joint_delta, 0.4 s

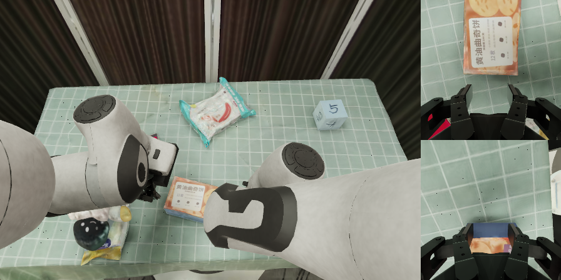R joints -2 1 32 -164 37 168 50, 318 -84 55, 1 16 -99, -98 19 2, 50. L joints 24 -4 -40 -160 -27 155 63, 362 146 85, -3 -15 -99, -99 16 0, 50. Camera 133 -2 756, 48 3 -88, 6 -100 0

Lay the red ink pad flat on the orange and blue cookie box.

R462453525594333331686501 L575388477548551339222499
